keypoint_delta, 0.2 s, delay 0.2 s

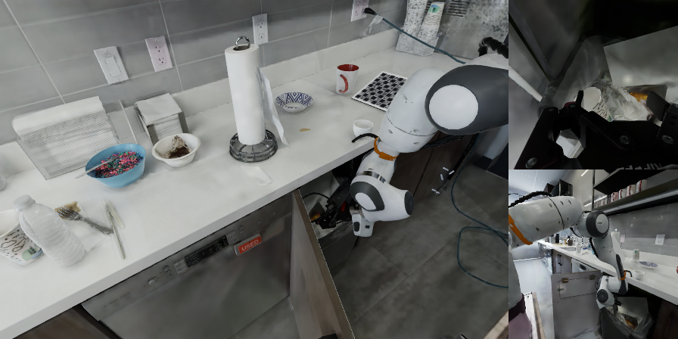R 197 798 664, -58 66 48, 64 0 77, 88. Camera 514, -5 64 77, 100 8 0

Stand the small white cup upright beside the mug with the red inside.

R497508507500499506505500502
